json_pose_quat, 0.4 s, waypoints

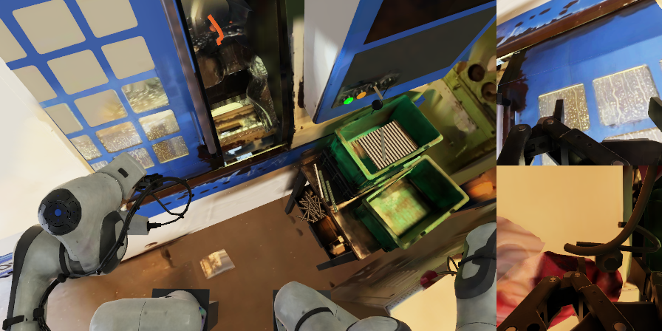R 127 -644 243, 0 0 -100, 91 41 0, 50. L 351 260 391, 49 0 -87, 2 100 1, 88. Camera 76 -40 1143, 38 2 -93, 1 -100 -1
{"right": {"position": [0.127, -0.644, 0.243], "rotation": [0.002, 0.543, 0.840, -0.001], "gripper": 0.050}, "left": {"position": [0.351, 0.260, 0.391], "rotation": [0.254, 0.008, 0.967, 0.002], "gripper": 0.088}}

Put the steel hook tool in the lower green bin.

{"right": {"position": [0.127, -0.643, 0.244], "rotation": [-0.001, 0.543, 0.840, 0.002], "gripper": 0.010}}
